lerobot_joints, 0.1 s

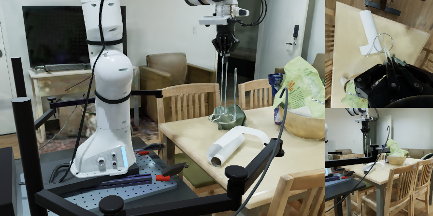R joints -7 -6 17 -119 0 115 -5, 521 96 384, 2 -2 -100, -24 97 -3, 5. Camera -256 -889 571, 42 85 -31, 90 -44 0
{"j1.pos": -6.8, "j2.pos": -5.5, "j3.pos": 17.4, "j4.pos": -119.2, "j5.pos": 0.0, "j6.pos": 115.2, "j7.pos": -4.5, "grip.pos": 5}

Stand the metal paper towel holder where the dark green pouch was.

{"j1.pos": -4.7, "j2.pos": -3.5, "j3.pos": 19.5, "j4.pos": -116.9, "j5.pos": 0.7, "j6.pos": 113.9, "j7.pos": -0.7, "grip.pos": 0}
